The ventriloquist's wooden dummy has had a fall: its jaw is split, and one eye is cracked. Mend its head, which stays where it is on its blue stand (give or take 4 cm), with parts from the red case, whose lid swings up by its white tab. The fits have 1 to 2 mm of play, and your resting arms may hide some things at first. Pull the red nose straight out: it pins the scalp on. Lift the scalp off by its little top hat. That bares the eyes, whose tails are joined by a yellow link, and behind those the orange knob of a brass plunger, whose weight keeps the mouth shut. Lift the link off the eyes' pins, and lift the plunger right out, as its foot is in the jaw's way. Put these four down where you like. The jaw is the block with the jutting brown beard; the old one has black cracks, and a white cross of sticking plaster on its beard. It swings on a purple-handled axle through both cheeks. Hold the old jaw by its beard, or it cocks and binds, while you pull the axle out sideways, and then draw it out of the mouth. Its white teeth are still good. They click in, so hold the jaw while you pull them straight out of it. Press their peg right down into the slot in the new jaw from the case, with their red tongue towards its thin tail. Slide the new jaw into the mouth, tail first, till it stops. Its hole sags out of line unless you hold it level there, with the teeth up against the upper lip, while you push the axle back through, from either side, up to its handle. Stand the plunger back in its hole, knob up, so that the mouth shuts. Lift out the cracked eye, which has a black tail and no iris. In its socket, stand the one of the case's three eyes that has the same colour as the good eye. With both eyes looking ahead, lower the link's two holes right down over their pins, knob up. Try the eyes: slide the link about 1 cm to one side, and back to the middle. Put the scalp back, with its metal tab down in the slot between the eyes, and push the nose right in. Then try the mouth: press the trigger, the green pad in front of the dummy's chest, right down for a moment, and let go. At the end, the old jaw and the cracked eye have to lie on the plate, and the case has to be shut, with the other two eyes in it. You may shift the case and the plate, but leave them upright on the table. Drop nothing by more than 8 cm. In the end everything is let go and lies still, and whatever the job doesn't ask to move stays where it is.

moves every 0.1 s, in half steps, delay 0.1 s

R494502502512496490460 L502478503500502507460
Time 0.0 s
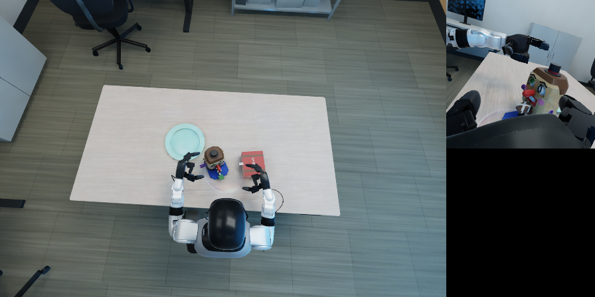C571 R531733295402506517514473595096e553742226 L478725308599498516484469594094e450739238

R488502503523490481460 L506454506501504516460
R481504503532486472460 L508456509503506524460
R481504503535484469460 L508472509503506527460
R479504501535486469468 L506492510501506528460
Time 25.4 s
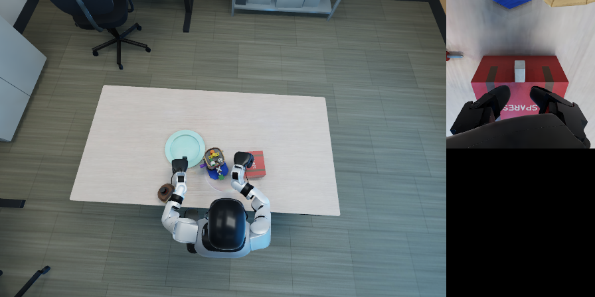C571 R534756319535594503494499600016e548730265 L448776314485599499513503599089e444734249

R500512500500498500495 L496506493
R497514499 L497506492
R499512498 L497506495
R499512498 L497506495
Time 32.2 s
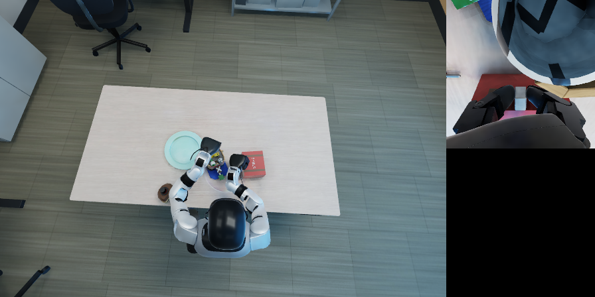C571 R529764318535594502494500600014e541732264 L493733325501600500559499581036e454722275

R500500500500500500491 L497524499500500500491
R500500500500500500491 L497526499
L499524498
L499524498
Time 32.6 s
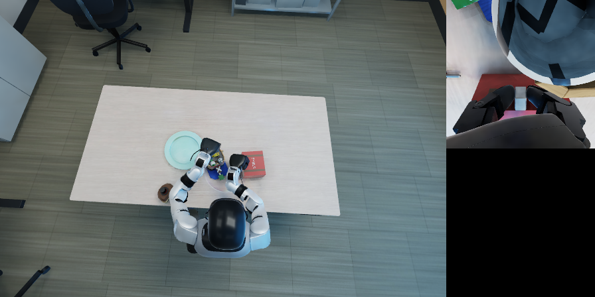C571 R529764318535594502494500600014e541732264 L493736325502600501559498581028e453723274

L497524499
L499518498
L499512498
L499508498
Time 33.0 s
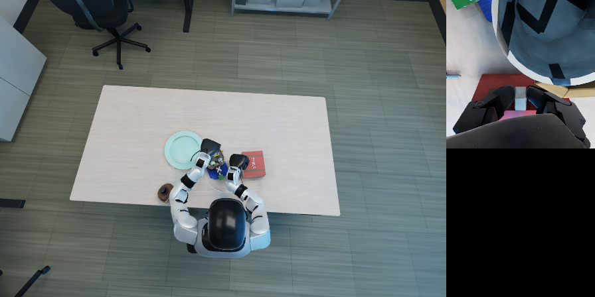C571 R529764318535594502494500600014e541732264 L493738325503600501559498581028e453724273

L497506499
L497506499
L499504498
hold
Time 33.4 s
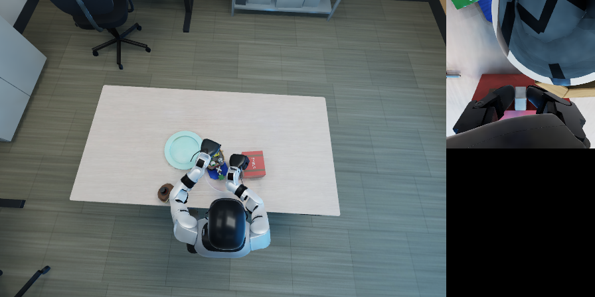C571 R529764318535594502494500600014e541732264 L492739325502600500559499581028e453724273

hold
hold
hold
L500500500500500500474
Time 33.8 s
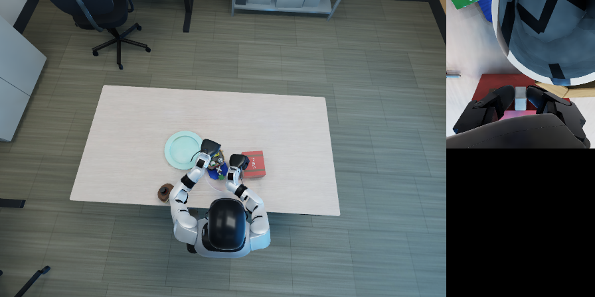C571 R529764318535594502494500600014e541732264 L492739325501600500559499581028e453724273

L500500500500500500474
L500500500500500500483
L500500500500500500491
L500500500500500500491
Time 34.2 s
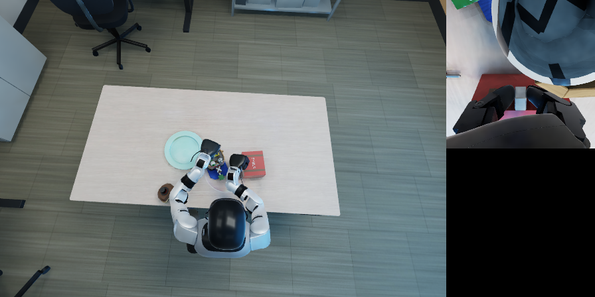C571 R529764318535594502494500600014e542732265 L492739325501600500559499581014e453724273

L500500500500500500491
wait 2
R508474502502498506491 L500490500
R517448501502498511491 L500478500
R525430503502498515491 L500468500
R533426503502498515491 L500462500
R543430504501500516491 L477442486502498499491
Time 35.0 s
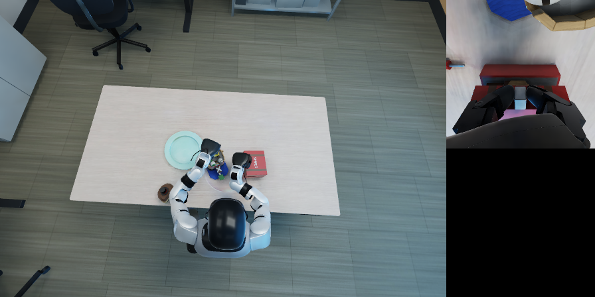C571 R532756318529596503493499600014e548730266 L492736325500600500559500581014e453723273

R548434505499500517491 L456424471501496497491
R547448503498500515491 L436440460501494497491
R545458504500500514491 L435470454501494497491
R545464504499502513491 L432492453501494497491
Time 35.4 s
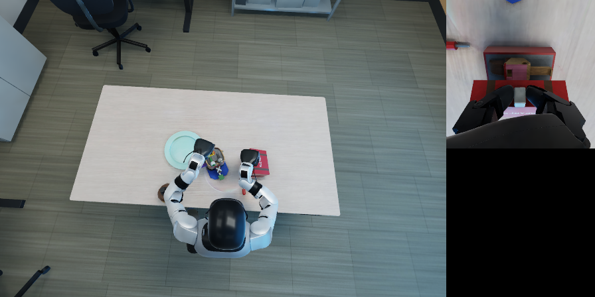C571 R540745319521598503492499600014e557725266 L482728319499600500556501583014e446720271

R533476503499502510491 L456488471
R535478504501502509491 L458500475503496498491
R543478504501502509491 L453518471502496499491
R553474504500502512491 L437532464502494499491
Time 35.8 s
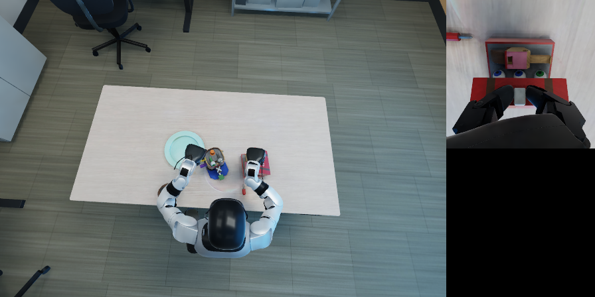C571 R545742319516599502492499600014e562723265 L475729314500600500554500584014e440722264

R557478504500502512491 L448540471503494498491
R557482504500502512491 L458550479506496498491
R558484506500502512491 L466560484504496500491
R543490504500502507491 L477540491
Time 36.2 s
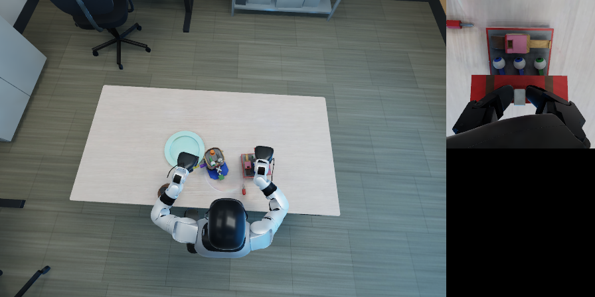C571 R554738320509600502492499600014e567720262 L466740308501600499551500586014e435725252

R544494503500504507491 L482546497
R550498504501504509491 L482560497503496501491
R560498505500504512491 L479582492
R544498503499504510491 L485558495
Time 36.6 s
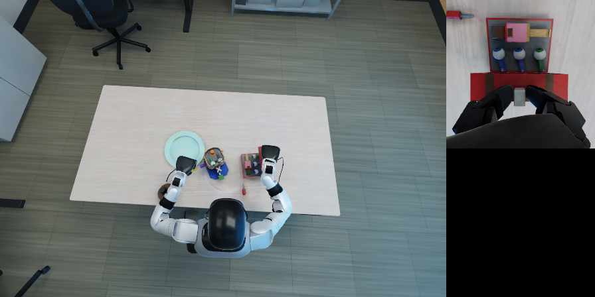C571 R560737321505600502492498600014e570719259 L463749307502600501549499587014e435727246

R543502501499502510491 L486558497501496502491
R548508500499502510490 L487566494
R555510501499502510491 L485580491
R542510499496502509490 L486562492498498504491
